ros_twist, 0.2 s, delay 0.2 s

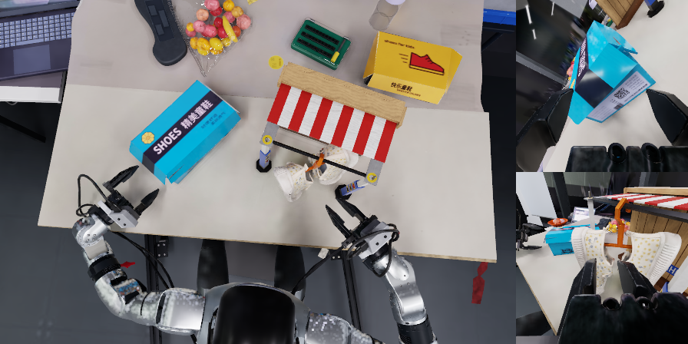R 252 -129 201, 66 75 -11, 75 -66 -1, 25. L 248 317 82, 82 -54 -18, -47 -47 -75, 82. Camera 154 24 919, 19 3 -98, 17 -99 1

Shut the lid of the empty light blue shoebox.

right_twist: {linear: {x: 0.000, y: 0.000, z: 0.000}, angular: {x: 0.00, y: 0.00, z: 0.00}}
right_gripper: {position: 0.025}
left_twist: {linear: {x: -0.024, y: 0.016, z: -0.001}, angular: {x: 0.00, y: 0.00, z: 0.00}}
left_gripper: {position: 0.083}
